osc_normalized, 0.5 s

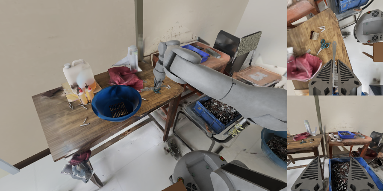R 335 -248 122, 92 3 -38, 3 -100 -1, 119. L 622 283 152, 23 3 -97, -97 11 -22, 18. Camera -70 685 792, 68 -29 -68, -40 -92 0

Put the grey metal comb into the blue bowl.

[0.000, 0.000, 0.000, 0.000, 0.000, 0.000, -0.98, 0.060, 0.762, 0.013, -0.048, -0.077, 0.235, 1.00]
